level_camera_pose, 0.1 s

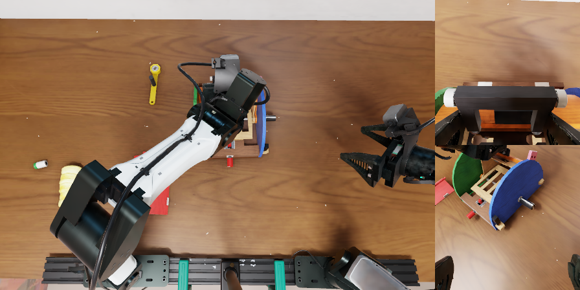R 280 554 189, -69 53 50, 67 21 71, 83. L 17 638 368, -3 63 78, 100 0 4, 56. Camera 786, 0 95 32, 100 0 0
R570639297431553550567521571083 L504660342497563578600500504056

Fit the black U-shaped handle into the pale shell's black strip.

L504661341497563578600500504045
